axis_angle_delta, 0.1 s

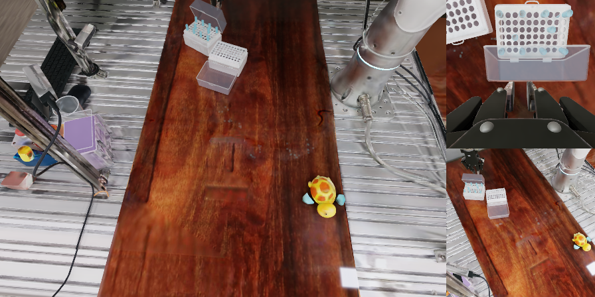R 487 -240 131, -1 0 -100, 85 -53 -1, 16. Camera 399 597 691, 4 -45 -89, -100 -7 0

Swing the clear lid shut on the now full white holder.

position: 0.8 1.1 0.2; rotation: -0.40 -0.10 0.91 0.2
